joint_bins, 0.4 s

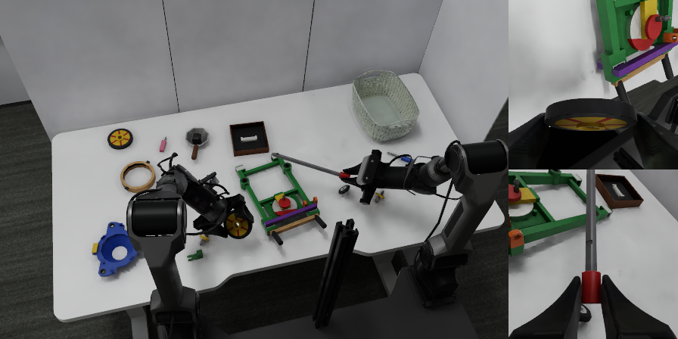R joints -3 93 -21 -66 -45 0, 293 -180 92, 57 62 -54, 82 -46 33, 16. L joints -7 91 -42 -44 58 21, 204 136 102, -17 -57 -80, 1 -82 58, 73. Camera -433 230 1231, 57 -12 -81, -21 -98 0

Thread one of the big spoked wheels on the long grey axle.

132 130 114 92 112 115 0 123 123 122 132 127 172 83
